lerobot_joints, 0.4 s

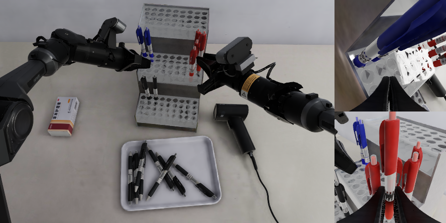R joints 17 109 -61 -50 -34 35, 474 -56 217, 69 68 -25, 70 -71 0, 10. L joints -5 129 -98 -65 57 54, 505 96 165, 30 -78 -55, -52 -62 58, 0. Camera 12 5 718, 52 4 -85, 4 -100 -2
{"right_j1.pos": 16.8, "right_j2.pos": 109.4, "right_j3.pos": -61.3, "right_j4.pos": -49.8, "right_j5.pos": -34.3, "right_j6.pos": 35.2, "right_grip.pos": 10, "left_j1.pos": -4.9, "left_j2.pos": 128.8, "left_j3.pos": -98.0, "left_j4.pos": -65.4, "left_j5.pos": 56.5, "left_j6.pos": 53.7, "left_grip.pos": 0}

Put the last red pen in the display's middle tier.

{"right_j1.pos": 16.7, "right_j2.pos": 112.7, "right_j3.pos": -58.9, "right_j4.pos": -44.9, "right_j5.pos": -37.7, "right_j6.pos": 29.0, "right_grip.pos": 0, "left_j1.pos": -4.9, "left_j2.pos": 129.6, "left_j3.pos": -98.4, "left_j4.pos": -63.8, "left_j5.pos": 56.5, "left_j6.pos": 52.4, "left_grip.pos": 0}
